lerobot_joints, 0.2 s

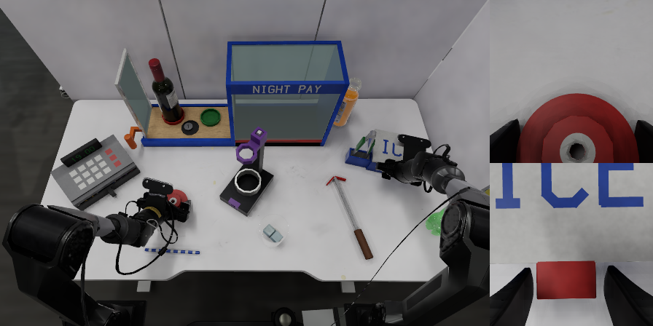R joints -17 110 -61 -1 24 -2, 394 -426 47, 38 -9 -92, -25 -97 -1, 52. L joints -19 104 -22 -3 -30 1, 314 212 17, 64 -18 -75, -27 -96 0, 82. Camera -4 -9 855, 47 2 -88, 2 -100 -1
{"right_j1.pos": -16.5, "right_j2.pos": 110.1, "right_j3.pos": -60.8, "right_j4.pos": -1.4, "right_j5.pos": 23.8, "right_j6.pos": -2.2, "right_grip.pos": 52, "left_j1.pos": -18.5, "left_j2.pos": 103.7, "left_j3.pos": -21.8, "left_j4.pos": -2.9, "left_j5.pos": -30.0, "left_j6.pos": 1.1, "left_grip.pos": 82}

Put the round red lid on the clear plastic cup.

{"right_j1.pos": -15.2, "right_j2.pos": 102.4, "right_j3.pos": -58.3, "right_j4.pos": -1.4, "right_j5.pos": 29.0, "right_j6.pos": -2.0, "right_grip.pos": 52, "left_j1.pos": -21.8, "left_j2.pos": 92.0, "left_j3.pos": -21.8, "left_j4.pos": -3.6, "left_j5.pos": -19.2, "left_j6.pos": 2.2, "left_grip.pos": 76}
